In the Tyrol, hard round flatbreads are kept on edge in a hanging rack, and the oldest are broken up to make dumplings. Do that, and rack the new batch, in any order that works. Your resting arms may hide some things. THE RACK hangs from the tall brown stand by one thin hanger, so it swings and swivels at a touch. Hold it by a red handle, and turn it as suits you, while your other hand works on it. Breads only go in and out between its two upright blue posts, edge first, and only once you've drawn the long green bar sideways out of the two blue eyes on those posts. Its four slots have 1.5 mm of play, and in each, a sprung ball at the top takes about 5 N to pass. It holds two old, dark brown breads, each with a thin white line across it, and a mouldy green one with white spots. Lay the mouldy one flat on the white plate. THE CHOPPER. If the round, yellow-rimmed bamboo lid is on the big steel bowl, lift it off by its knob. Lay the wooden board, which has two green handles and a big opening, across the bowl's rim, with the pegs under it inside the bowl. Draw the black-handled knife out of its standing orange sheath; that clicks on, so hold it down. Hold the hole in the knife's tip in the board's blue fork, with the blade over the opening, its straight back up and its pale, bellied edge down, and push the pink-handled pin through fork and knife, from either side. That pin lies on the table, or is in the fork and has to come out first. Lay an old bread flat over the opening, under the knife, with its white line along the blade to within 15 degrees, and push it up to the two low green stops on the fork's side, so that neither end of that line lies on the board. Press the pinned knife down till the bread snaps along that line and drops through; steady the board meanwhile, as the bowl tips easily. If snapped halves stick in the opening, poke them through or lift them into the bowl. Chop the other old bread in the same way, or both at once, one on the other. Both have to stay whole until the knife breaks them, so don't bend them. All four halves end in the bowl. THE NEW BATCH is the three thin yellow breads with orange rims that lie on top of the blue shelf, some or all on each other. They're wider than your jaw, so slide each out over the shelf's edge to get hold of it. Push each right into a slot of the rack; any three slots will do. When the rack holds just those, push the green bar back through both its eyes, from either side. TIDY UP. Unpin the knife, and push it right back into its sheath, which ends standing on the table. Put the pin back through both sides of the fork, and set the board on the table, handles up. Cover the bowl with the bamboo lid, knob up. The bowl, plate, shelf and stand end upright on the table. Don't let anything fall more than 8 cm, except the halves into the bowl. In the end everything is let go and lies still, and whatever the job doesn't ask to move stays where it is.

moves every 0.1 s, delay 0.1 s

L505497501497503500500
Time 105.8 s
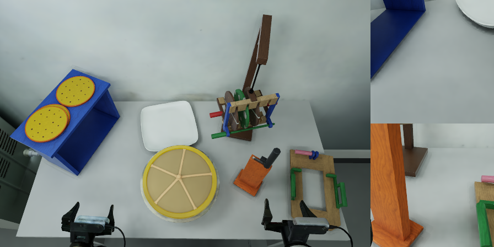C560 R572699293508528596600496493100 L423705295501539592598516492099

L511493503494506500500
L520488506490510500500
L526484508487513500500
L533484511485515500500
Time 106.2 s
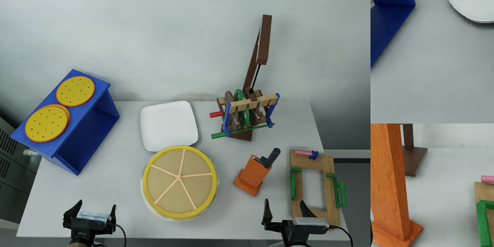C560 R572699293508528596600496493100 L429701296510550586597515480099

L536485512484515500500
L539487513484515500460
L540488513484514501460
L527492509489508501460
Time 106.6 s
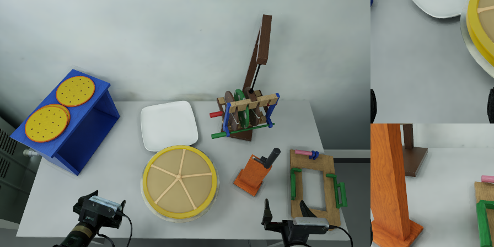C560 R572699293508528596600496493100 L440697300523563574592511462065

L527493509490507501471
L531493510489509502484
L529493509490509502495
L533493509490509502500
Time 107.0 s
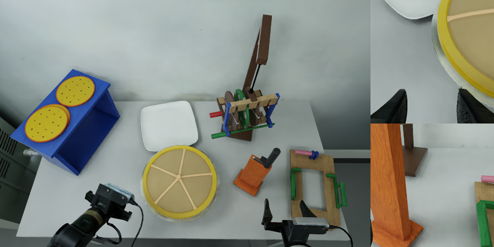C560 R572699293508528596600496493100 L449693303528570565588509453036

L537494509489510502500
L537495509489509502500
L539495509489509503500
L541497508489510504500
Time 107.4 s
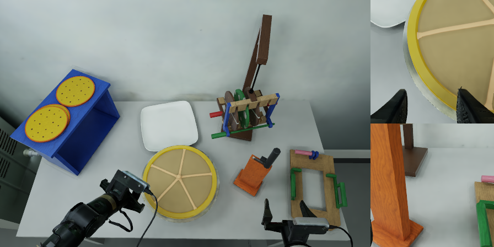C560 R572699293508528596600496493100 L460691307531578554582506443036

L541497508489510504500
L542499508490509504500
L540501507491509504500
L537502506492507503500
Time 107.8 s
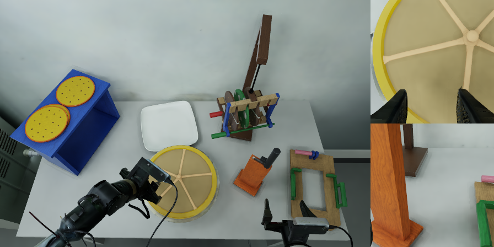C560 R572699293508528596600496493100 L473690310532585542576504435036

L528502503493506503500
L523504502494505502500
L519505502495504502500
L517506501496503502500
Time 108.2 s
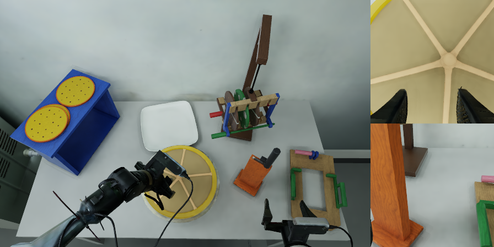C560 R572699293508528596600496493100 L481691313531588536572503431036

L515505501496503501500
L513504500497503501500
L511504500497502501500
L511504499497502501500
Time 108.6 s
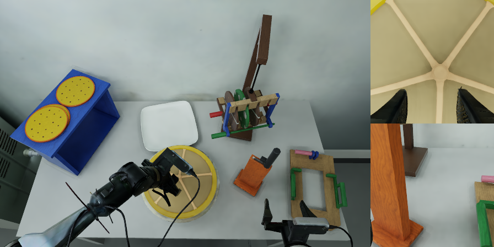C560 R572699293508528596600496493100 L485693314531589533571502429036

L511504499497502501500
L510503499497502501500
L507502498
L505502497
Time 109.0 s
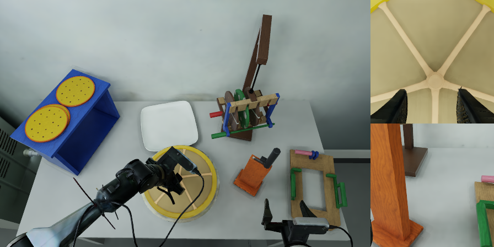C560 R572699293508528596600496493100 L487693314530590532570502429036

L503501496
L503501497
L503501497
L503501497
L503501497
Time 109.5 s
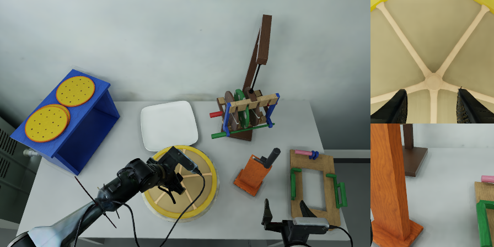C560 R572699293508528596600496493100 L487694314530590531570501428036

L502501498
hold
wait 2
L502507502
L504513504
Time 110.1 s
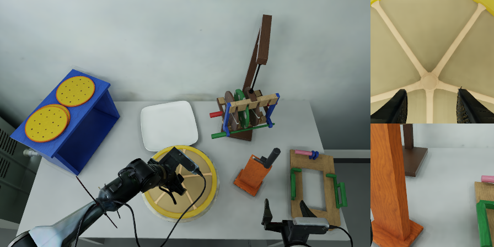C560 R572699293508528596600496493100 L488694314530591530569501428036

L505517505
L504513504
L503512504
L503510504
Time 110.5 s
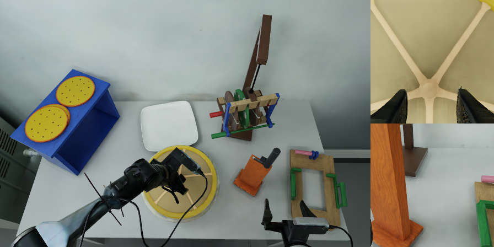C560 R572699293508528596600496493100 L489698315530591529569501428036

L503511503
L502509503
L501509502
L502509503
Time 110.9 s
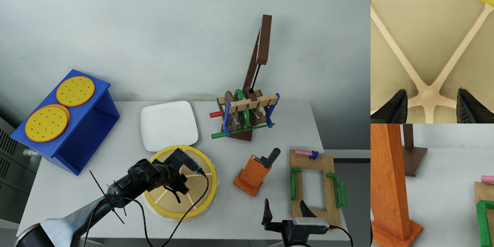C560 R572699293508528596600496493100 L490700316530591530569501428036

L502510503
L501509502
L500506501
L500504501
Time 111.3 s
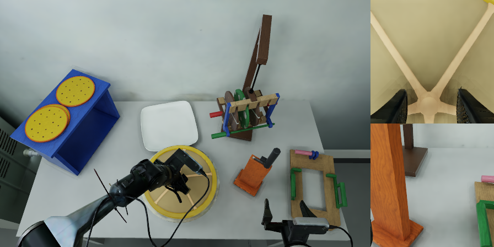C560 R572699293508528596600496493100 L491703316530591529569501428036

L500503501
L500502501
L500502500
hold
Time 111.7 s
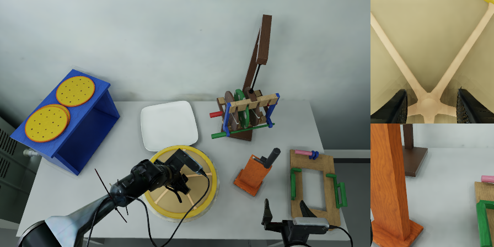C560 R572699293508528596600496493100 L491703316530591530569501428036

hold
hold
hold
hold
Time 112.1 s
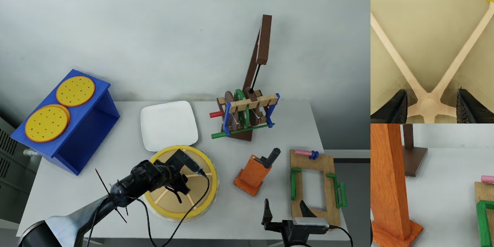C560 R572699293508528596600496493100 L491703316530591530569501428036

R503499501496502500500 L500500500500500500464
R507498501493504500500 L500500500500500500464
R512496503488507499500 L500489500500500500479
R517491505485510498500 L499478500500500500486
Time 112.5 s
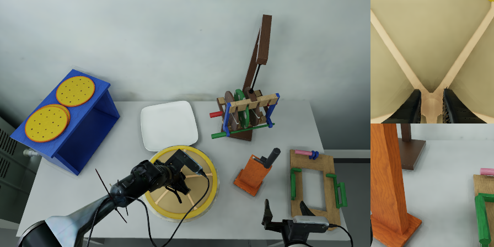C560 R574700293510535593599496490100 L491703316530591530569501428015

R522491508483511498500 L485476500499497500486
R524494510483511498500 L471475501500493499486
R518495508488508498500 L474479503501494498490
R518497508490506498460 L469487503501492497490
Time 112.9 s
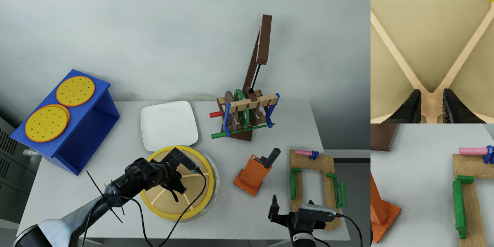C560 R580699295520552583598493480100 L485699316528592529572500431015

R522498508490506498460 L464493501500491497490
R526499509489507499460 L457496501500489497490
R520497507492504499476 L469493503501492497490
R522498508493502501488 L469492503502491497490
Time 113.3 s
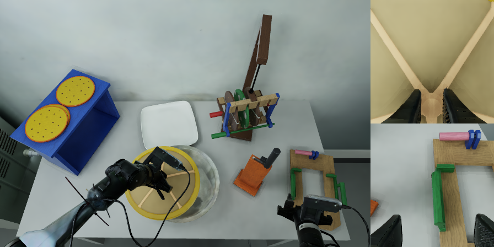C560 R587700296527562573596490474045 L473700316525592529579498439015

R528500509492502501500 L465492503502490497490
R534500510490502501500 L458493503502488498490
R526498509493501500500 L469493503502491498490
R529501507494500501500 L469492502502491498490
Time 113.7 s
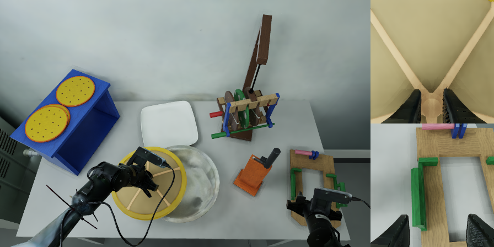C560 R596701298527570566595489472042 L462700316523592532585497448015

R534505506494500502500 L464491501503490498490
R540506507493499503500 L457491500503488499490
R530503507495499502500 L468492500502491499490
R530505505496498502500 L468491499502491499490
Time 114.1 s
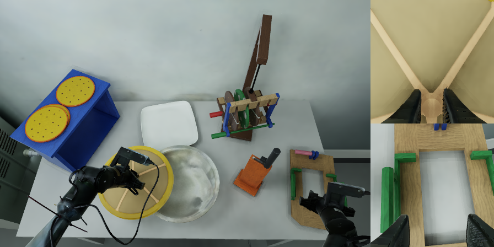C560 R606704300524577560596491472042 L450699316519592535590497457015

R533509504497498504500 L464490499502489499490
R539509505497497504500 L457490498503487499490
R530506505498498503500 L468491498503490500490
R530507504499497503500 L468493497503490500490
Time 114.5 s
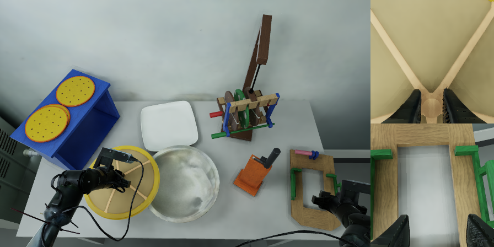C560 R616708300519580556596495473042 L438698316515591538595497469015

R533510504500496503500 L464494496503488500490
R538513504500496504500 L457495496504486500490
R529509504500497503500 L469495497503490501490
R527511505501497502500 L476507496502491501490
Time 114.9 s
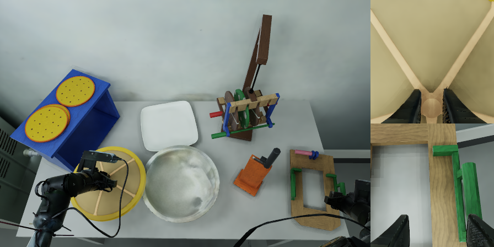C560 R627713300514582556597500476042 L427699315509591541598498481015

R527514507501496502500 L480518495502490502490
R528516507501496502500 L479523495502488503490
R520509505501497501500 L491526499503492502490
R511503503 L502528502503495501490
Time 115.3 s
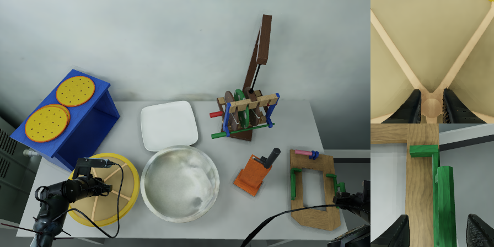C560 R634718302510582556598502479042 L422707312504591540600500491015

R505499503 L508527504503497501490
R503498502 L509526506502498500490
R503498502 L507521507503498500490
R503498502 L505518507503499500490
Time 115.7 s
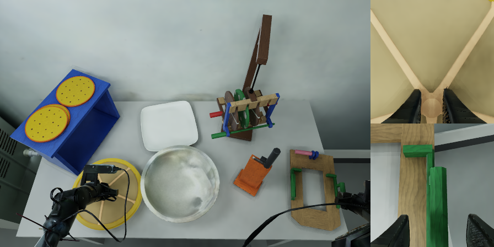C560 R635718302510582556598502480042 L425717312503591540600500492015

R503498502 L503510506503499500490
R502499501 L501508506
L499507506
L498508506501498500490
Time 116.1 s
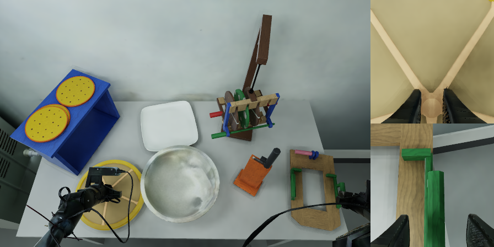C560 R635718302510581557598502480042 L426722312503591541600500493015

L498507506
L498504505
L499503505
L499504504
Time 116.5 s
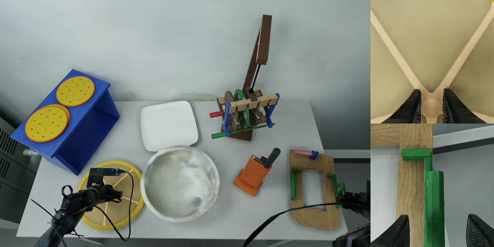C560 R635718302510581557598502480042 L426724313502591541600501493015

L499506504
L500504504
L499500504
L500499503
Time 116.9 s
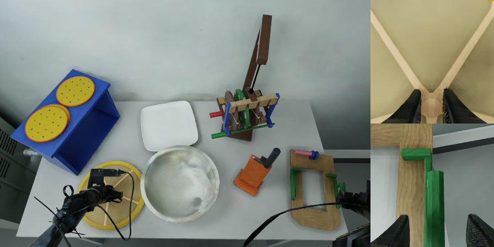C560 R635718302510581557598502480042 L426726313502591541600501493015

L500499503
L500499503
L499499503
L499499502
L500499502
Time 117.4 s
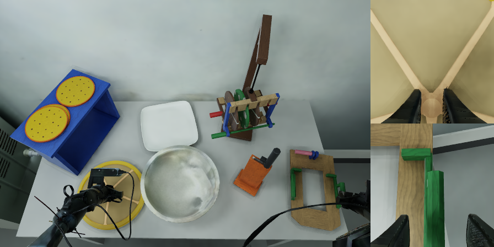C560 R635718302510581557598502480042 L426726313502591542600501493015

L499499502
L499499502
L499499501
L500499501
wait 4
R500507505500501499500 L500499501501500500522
R500515509 L500499501501500500522
R501517510499501498500 L500492497500500500516
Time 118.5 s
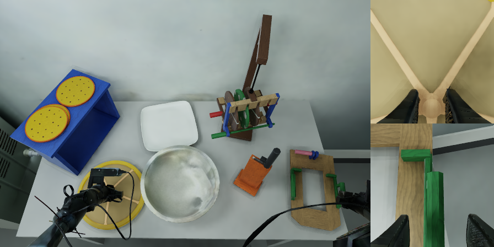C560 R636719303510581558598502480042 L426726314502590543600501494034

R499517507 L500488492
R498514505 L501486489
R497511503 L500488488
R497509502499500499500 L500491489
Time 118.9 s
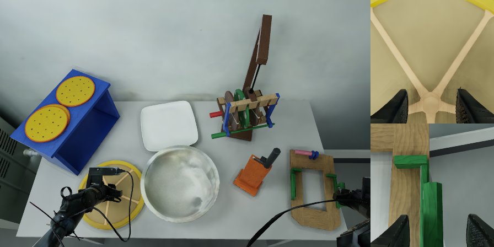C560 R637723306512581558598501479042 L426722313502590544600501493035

R497508500 L500492489
R497508500 L500493490
R497508500 L499493491
R496508500 L499493491
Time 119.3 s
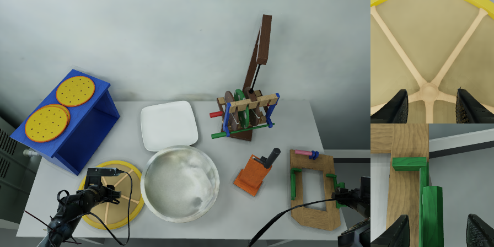C560 R637724307513580558598500479042 L426718311502590543600501493035

R496508500 L499494492
R496507499 L499497493
R496506498 L499500494
R496505498 L499501494
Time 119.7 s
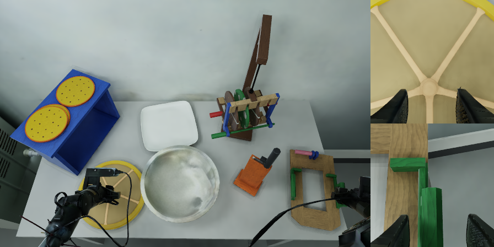C560 R637724307513580558598500479042 L426717310503590543600501493035

R496505498 L499501495
R496505498 L499501495
R497503498 L499501496
R498502499 L500501498
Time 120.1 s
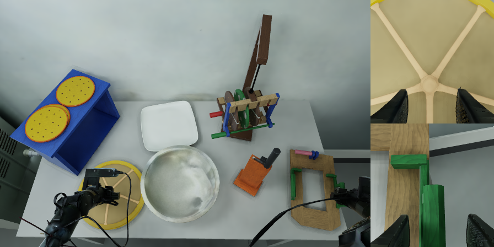C560 R636725307513581557598500479042 L426717310502590542600501493035

hold
hold
hold
hold
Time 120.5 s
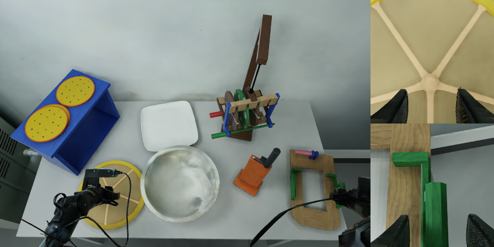C560 R636726307513581557598500479042 L426717309502591542600500494035

R500500500500500499460
R500500500500500499460
R500500500500500500473
R500499500500500500486
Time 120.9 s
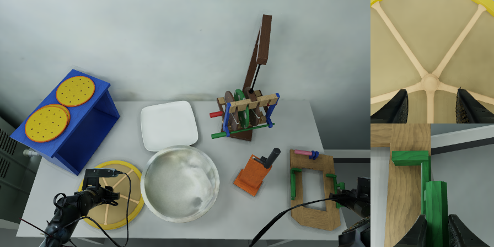C560 R636726307513581557598499479015 L426717309502591542600500494035

R500499500500500500486
R500499500500500500486
R501489500500500501490
R501479500500500502490
R500467501502500504490
R499456504504501504490
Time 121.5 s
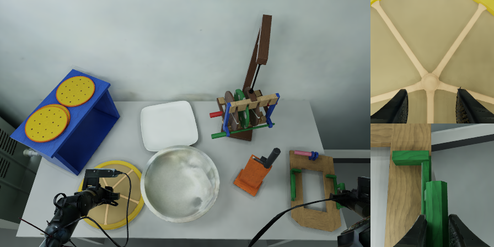C560 R635724306511583555598500480015 L426717309502591542600500494035

R496440507507504505490
R492428509508506506490
R489422509509507506490
R486420508509508507490
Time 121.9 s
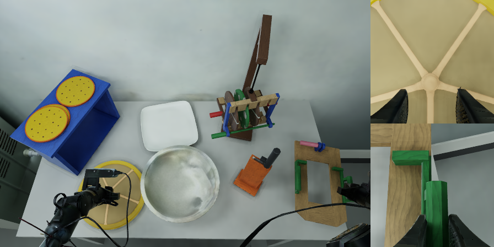C560 R634705308510580560597506476015 L426717309502591542600500494035

R483421508509509506490
R481421508509509506490
R479422508509509505490
R477422508509508504490
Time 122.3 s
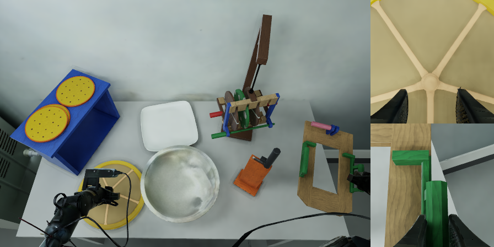C560 R628679310511575565593514467015 L426717309502591542600500494035

R474423508509508503490
R472423507510508502490
R467425507510508501490
R462427506510507500490
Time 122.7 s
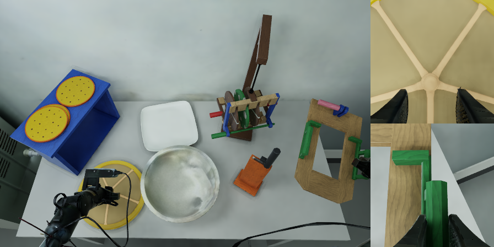C560 R620660312514571569591518463015 L426717309502591542600500494035

R453436505509505498490
R446444504508503496490
R447458502506500495490
R453468500505498496490
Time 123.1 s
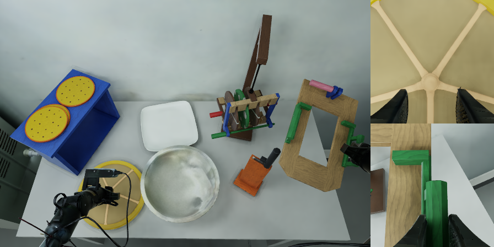C560 R601645315516568572592516465015 L426717309502591542600500494035

R457474499505497496490
R472478499505499497490
R471479498506498498490
R467479497507496499490
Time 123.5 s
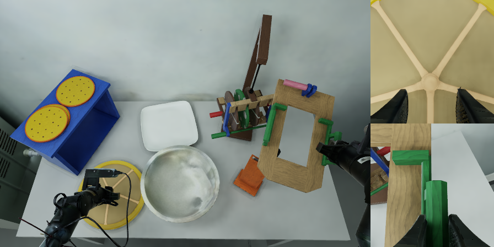C560 R591643315514569571594513469015 L426717309502591542600500494035

R461480497507495499490
R458482496507494500490
R458484496506494502490
R464486496506495503490
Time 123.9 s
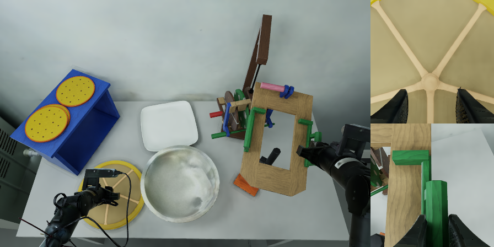C560 R576642314507569572597513479015 L426717309502591542600500494035

R464490496505496504490
R463492496505496505490
R467493496505497505490
R468498496504497506490
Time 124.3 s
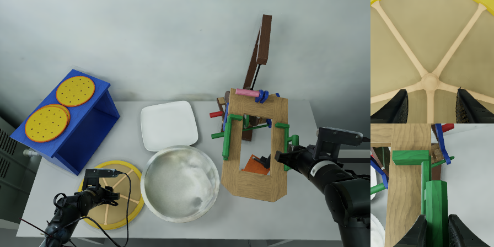C560 R562644313499570571598515487015 L426717309502591542600500494035

R467502496503498507490
R467505497502499507490
R468508497501500507490
R469512498500501506490
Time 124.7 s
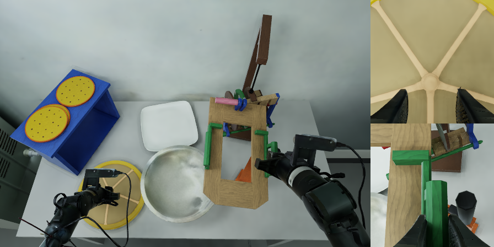C560 R551649310493572569598519491015 L426717309502591542600500494035

R468516498499502505490
R477510500500502504490
R478511500500503504490
R476514500500504504490
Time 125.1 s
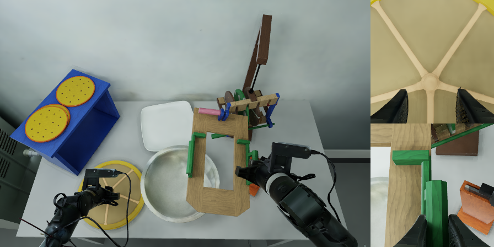C560 R542656309491575565597520490015 L426717309502591542600500494035

R472519499499504504490
R478513501500504503490
R478514501501504503490
R475515501501505503490
